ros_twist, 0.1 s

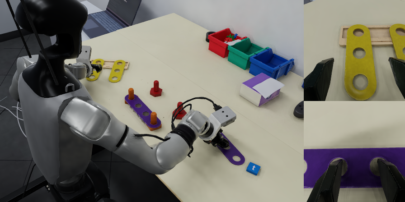R 403 -215 12, 67 -15 -73, -24 -97 -2, 44. L 268 368 50, 63 64 -44, 71 -71 -1, 71. Camera -188 -595 708, 49 61 -63, 78 -63 0

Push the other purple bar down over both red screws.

right_twist: {linear: {x: -0.009, y: 0.007, z: -0.010}, angular: {x: 0.00, y: 0.00, z: 0.00}}
right_gripper: {position: 0.044}
left_twist: {linear: {x: 0.000, y: 0.000, z: 0.000}, angular: {x: 0.00, y: 0.00, z: 0.00}}
left_gripper: {position: 0.072}
